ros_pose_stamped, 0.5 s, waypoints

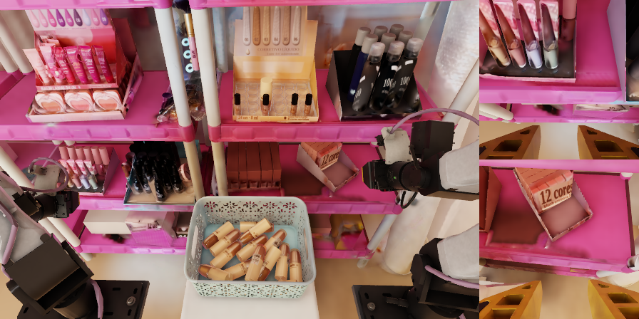R 301 -303 216, 71 8 -70, 12 -99 0, 33. L 304 504 105, 76 0 -65, 0 -100 0, 26. Camera -168 -4 740, 70 4 -71, 3 -100 -3
right_pose: {position: {x: 0.3014, y: -0.3031, z: 0.2165}, orientation: {x: -0.921, y: -0.054, z: -0.384, w: 0.021}}
right_gripper: {position: 0.0333}
left_pose: {position: {x: 0.3036, y: 0.5039, z: 0.1048}, orientation: {x: 0.908, y: 0.001, z: 0.419, w: 0.000}}
left_gripper: {position: 0.0260}

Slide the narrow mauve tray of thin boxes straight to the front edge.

right_pose: {position: {x: 0.3149, y: -0.2901, z: 0.1674}, orientation: {x: -0.898, y: -0.191, z: -0.385, w: 0.091}}
right_gripper: {position: 0.0344}
left_pose: {position: {x: 0.3034, y: 0.5042, z: 0.1053}, orientation: {x: 0.908, y: 0.001, z: 0.419, w: 0.000}}
left_gripper: {position: 0.0256}
